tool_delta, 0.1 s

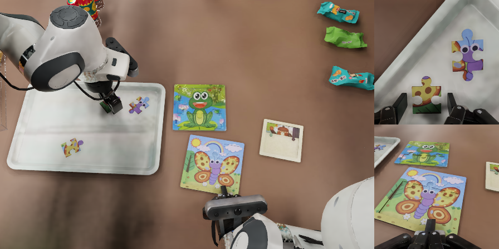R 80 841 204, -8 64 76, 99 1 10, 0. L -235 848 466, 0 100 -1, 64 -1 -77, 61. Camera 861, -1 91 42, 100 1 0

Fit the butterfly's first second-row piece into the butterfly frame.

R484506508498499500500 L499501500500500500460
